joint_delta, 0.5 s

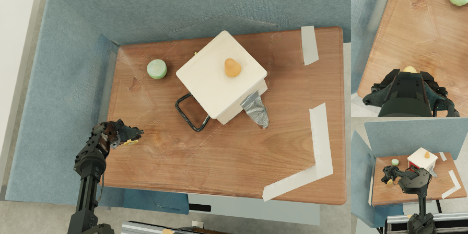R joints 32 9 28 -3 34 12, 280 173 60, 21 16 -97, 40 -92 -7, 34. Camera 163 -243 784, 22 38 -90, 14 -92 -35

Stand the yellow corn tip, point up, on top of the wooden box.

R383427580579288444493
